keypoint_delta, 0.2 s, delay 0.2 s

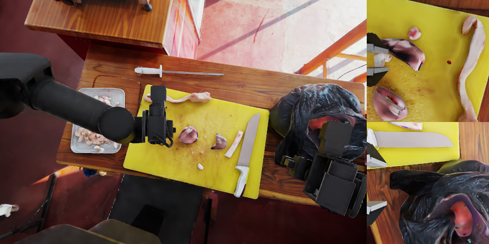R 347 548 -25, 25 96 14, 92 -19 -34, 53. L -71 650 81, 0 100 0, 100 0 3, 23. Camera 734, 0 98 19, 100 0 0

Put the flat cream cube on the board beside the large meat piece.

R500500500496501501504499498 L558499473495500505505500497
